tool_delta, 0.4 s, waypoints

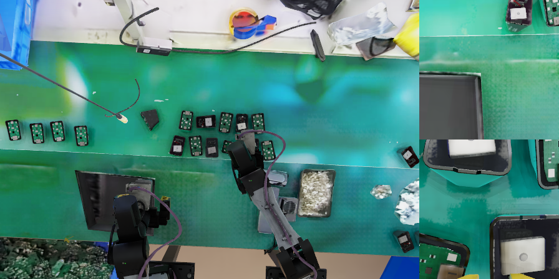R 134 1418 60, 7 88 46, 99 -12 8, 14. L -174 1191 -89, 4 88 47, 100 -2 -5, 94. Camera 1489, 1 100 7, 100 -1 0

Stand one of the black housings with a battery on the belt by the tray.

R501499513500500501499
